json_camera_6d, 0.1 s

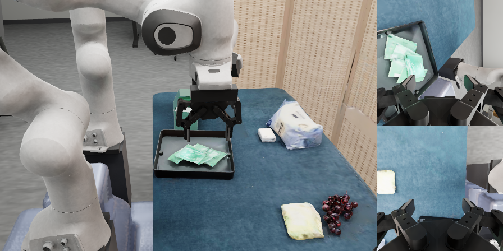R 45 28 800, 0 87 50, -100 4 -6, 85. L 61 -85 1184, -28 91 -32, -24 -38 -89, 85. Camera 722, -1 -87 -49
{"right": {"position": [0.045, 0.028, 0.800], "rotation": [0.072, 0.499, -0.864, -0.997, 0.037, -0.061], "gripper": 0.085}, "left": {"position": [0.061, -0.085, 1.184], "rotation": [0.931, 0.171, -0.321, -0.237, -0.384, -0.892], "gripper": 0.085}}

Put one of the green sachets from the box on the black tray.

{"done": true}
